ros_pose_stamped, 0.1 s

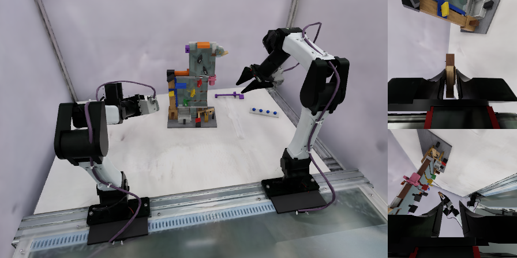R 308 -196 267, 24 45 -86, -92 -17 -35, 40. L 387 230 178, 77 -51 -38, -49 -11 -86, 26. Camera -472 137 727, 76 -14 -63, -17 -98 0
right_pose: {position: {x: 0.3075, y: -0.1963, z: 0.2665}, orientation: {x: -0.765, y: 0.587, z: 0.042, w: 0.262}}
right_gripper: {position: 0.0402}
left_pose: {position: {x: 0.3871, y: 0.2298, z: 0.1785}, orientation: {x: -0.522, y: 0.644, z: -0.533, w: 0.167}}
left_gripper: {position: 0.0262}

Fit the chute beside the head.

right_pose: {position: {x: 0.2972, y: -0.1870, z: 0.2631}, orientation: {x: -0.726, y: 0.624, z: 0.119, w: 0.264}}
right_gripper: {position: 0.0398}
left_pose: {position: {x: 0.4063, y: 0.1991, z: 0.2108}, orientation: {x: -0.458, y: 0.656, z: -0.560, w: 0.217}}
left_gripper: {position: 0.0000}
